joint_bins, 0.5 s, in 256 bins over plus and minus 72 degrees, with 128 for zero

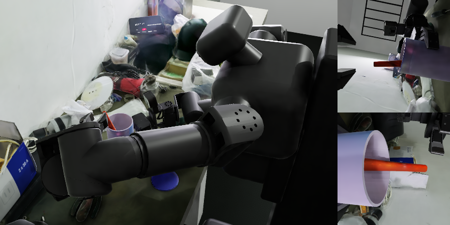R joints 8 -23 24 -108 -14 3 21, 415 -11 90, 64 76 -10, 76 -64 -1, 94. L joints -122 48 -162 -109 -81 40 40, 418 83 254, 10 -99 -11, 97 12 -19, 39. Camera -90 791 996, 28 -71 -65, -93 -36 0

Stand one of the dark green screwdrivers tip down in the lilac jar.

130 125 127 123 127 130 128 255 128 128 128 128 128 128 128 96
